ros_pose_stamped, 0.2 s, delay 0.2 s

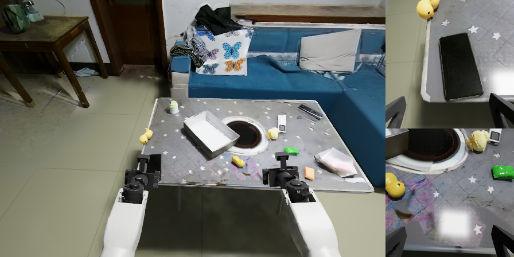R 602 -292 136, 79 -7 -61, 1 -99 13, 89. L 596 275 116, 77 7 -64, -3 -99 -15, 89. Base. Camera 158 61 856, 69 1 -72, 1 -100 0
right_pose: {position: {x: 0.6023, y: -0.2919, z: 0.1362}, orientation: {x: 0.895, y: 0.032, z: 0.441, w: 0.057}}
right_gripper: {position: 0.0893}
left_pose: {position: {x: 0.5958, y: 0.2753, z: 0.1156}, orientation: {x: -0.903, y: 0.045, z: -0.423, w: 0.060}}
left_gripper: {position: 0.0891}
base: {forward: 0.0000, left: 0.0000, turn_left: 0.000}

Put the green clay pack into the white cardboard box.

right_pose: {position: {x: 0.6022, y: -0.2920, z: 0.1361}, orientation: {x: 0.895, y: 0.032, z: 0.441, w: 0.057}}
left_pose: {position: {x: 0.5959, y: 0.2753, z: 0.1157}, orientation: {x: -0.903, y: 0.045, z: -0.423, w: 0.060}}
left_gripper: {position: 0.0898}
base: {forward: 0.0179, left: 0.0097, turn_left: 0.009}
